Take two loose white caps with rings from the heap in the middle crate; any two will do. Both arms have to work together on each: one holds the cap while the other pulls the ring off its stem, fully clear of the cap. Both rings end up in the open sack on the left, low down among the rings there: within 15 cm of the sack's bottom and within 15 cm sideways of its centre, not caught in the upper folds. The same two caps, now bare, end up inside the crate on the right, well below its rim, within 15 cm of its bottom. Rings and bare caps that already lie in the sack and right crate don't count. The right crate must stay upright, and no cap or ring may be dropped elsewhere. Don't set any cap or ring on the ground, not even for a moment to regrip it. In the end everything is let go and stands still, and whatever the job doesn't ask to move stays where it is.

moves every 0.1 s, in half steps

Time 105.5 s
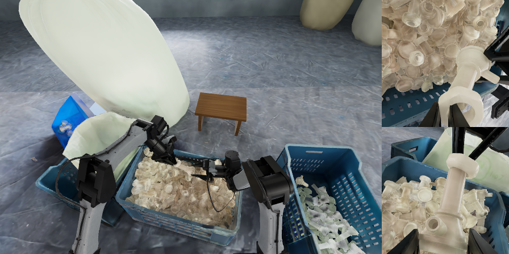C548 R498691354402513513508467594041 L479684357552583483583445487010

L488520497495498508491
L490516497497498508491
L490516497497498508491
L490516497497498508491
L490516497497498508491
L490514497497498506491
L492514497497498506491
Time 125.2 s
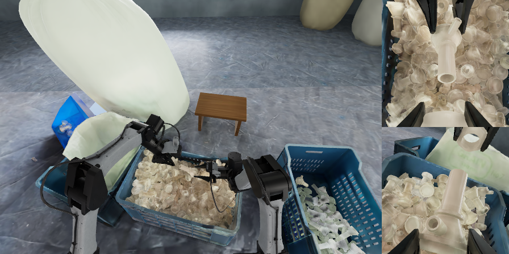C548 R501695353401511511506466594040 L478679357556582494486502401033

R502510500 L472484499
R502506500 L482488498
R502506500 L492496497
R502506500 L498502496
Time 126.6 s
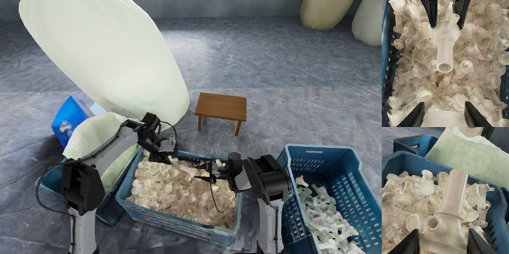C548 R502696353401512512507467594040 L475677357556583494487502401033

R540494502490514497490 L471502513502492504490
R566488504486522497490 L447502525503486506490
R580472508486526497490 L431502531505480509490
R575462509490526497490 L429504531505480511490
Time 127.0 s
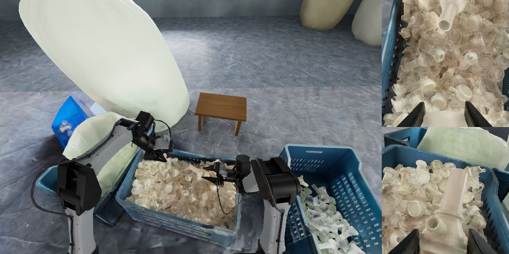C548 R511697353403516521516476596040 L470677359556583498492503400033

R578464508488526497490 L427506531507478513490
R578472504484526496490 L428508533507478513490
R574476503484524496490 L430510533507478513490
R576478501482526494490 L428506539507478511490
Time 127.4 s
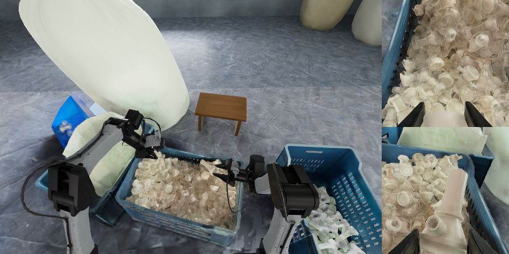C548 R526693355409520536533483593040 L457676364551586506503506400033

R578480500482526494490 L426506541507476511490
R575482497482524496490 L430508537507476511490
R577484497480524496490 L428506539509476511490
R577488497478526496490 L428504539509476513490
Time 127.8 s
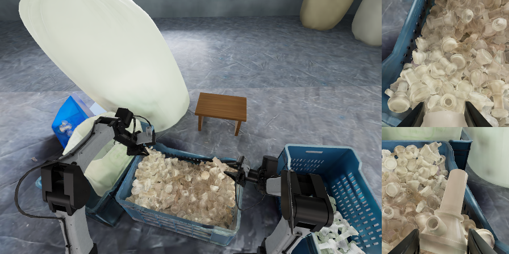C548 R540692355416526547547492588040 L447677369546587514513509401033

R572484499480524496490 L430504539509476511490
R578480504484524494490 L428504541507476511490
R582478506484524494490 L424502543509474511490
R576478505484524494490 L430502541509476511490
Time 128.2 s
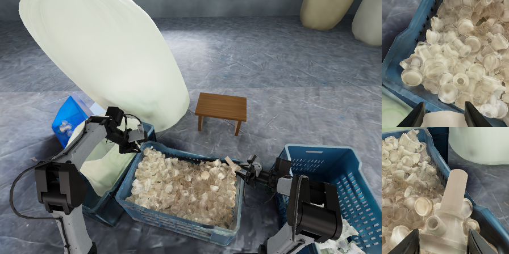C548 R554692355425534556560501580040 L436677374541589521523512403033

R578480504484524494490 L427500547511474511490
R578482504484524494490 L425498549511474511490
R576482505486524495490 L429498549511476511490
R578480506485524492490 L425498553511474511490
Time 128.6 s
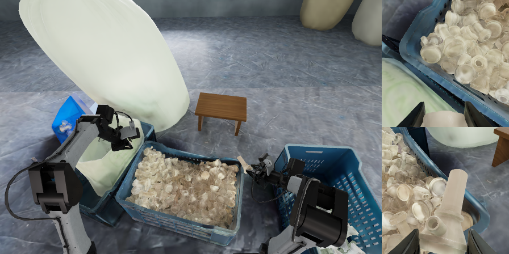C548 R567692356434542563572507570040 L425676378534589528533517407033

R580480506485526492490 L423506553509474513490
R578478508487524493490 L427512549507474511490
R582480506485526492490 L425520551505474511490
R584482506482526494490 L421526553503474510490
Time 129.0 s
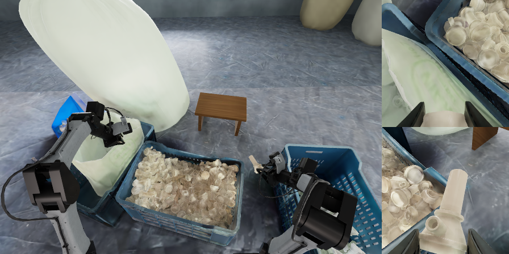C548 R580692356446550568581510558040 L415673383527589536542523412033

R580484506484526494490 L425528551503474510490
R582488504482526496490 L421526551503474512490
R582496502478528498490 L421524551505472513490
R580496504478528500490 L425524551505474511490
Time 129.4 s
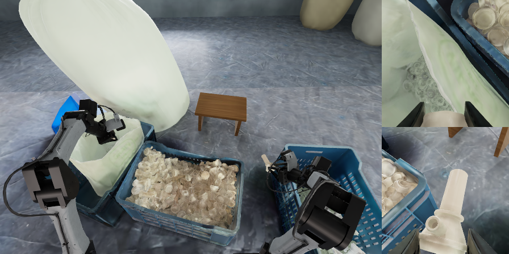C548 R594691356458557570589511545040 L404673389519589541550527418033

R584494504478530500490 L421526551505472511490
R586494504478530500490 L417528552505472511490
R582494504480530500490 L421528551505474511490
R584494504480530500490 L419534550503472510490
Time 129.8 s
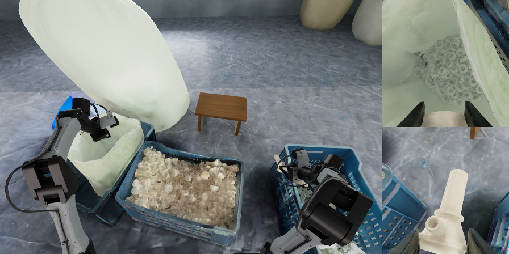C548 R606691357468564570594513531040 L394674393512589545556531423033

R584494502478532500490 L419540550503468508490
R582494504480530498490 L423544547501468508490
R586494504480532498490 L426558543499466506490
R588498503478534498490 L428568541498466504490
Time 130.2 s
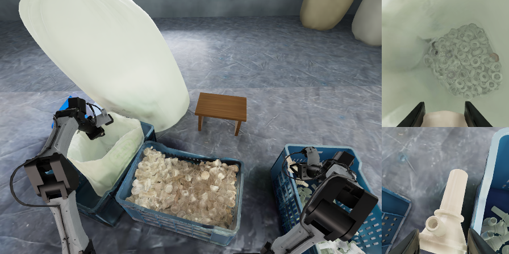C548 R619691357480572566598513516040 L385676398504589546564533431033

R586498502480532498490 L432570540498466504490
R586506502480532496490 L440580534496466502490
R586514500480530496490 L447586531496466500490
R586518502480530496490 L453588528496466498490
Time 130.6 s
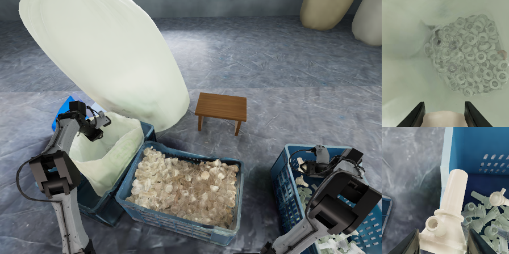C548 R634694357492580560599511498040 L377686401498590543574531440033

R584528502482526494490 L459592526496466496490
R582536502483524492490 L463596525494466495490
R578540502485522490490 L468596521494468495490
R574548503485518489490 L470600519492470495490
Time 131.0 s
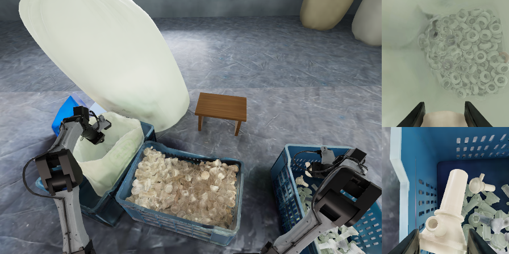C548 R645702356501586552599507487040 L374698403496592539582525449033

R572550505487516487490 L472600515492470495490
R571550509491514485490 L472598515494470495490
R569552513494512483490 L477600510492470495490
R569556513496510482490 L479602508492472497490
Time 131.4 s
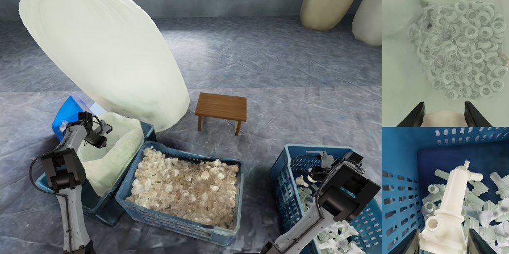C548 R653714355507590544598502482040 L373709403496594534588519457033

R567554515496508482490 L481602508492474497490
R569556515496506482490 L485604505492476497490
R571556517496504480490 L490604503490476497490
R569554517498504480490 L492600501490478499490
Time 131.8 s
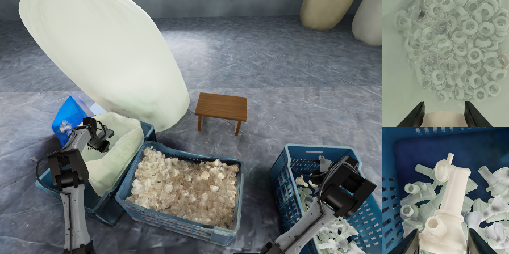C548 R660726356512591539598496479040 L372721402496596528592514464033

R567556515496502480490 L496602500490480499490
R567558515496502480490 L503604492488482499490
R567556517496502480490 L505604492488484499490
R565558514496502480490 L507604493490484499490
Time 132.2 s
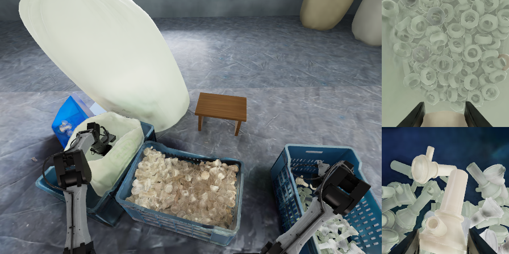C548 R667739356518592534597489478040 L373732401497597523595510470033

R565560512494502479490 L509606491490484501490
R565558512494502479490 L513604489488486501490
R563554512496502482490 L517600490488488501490
R557544512496502483490 L517592490490490501490
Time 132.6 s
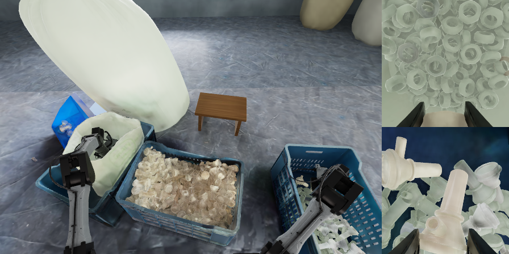C548 R674751356524592529596482477040 L374742399498598518596507474033

R549534511498502484490 L515582485490490501490
R543524510497500486490 L511572489490490501490
R535518509499500488490 L507566491492492501490
R533510509501500490490 L507560489492494503490
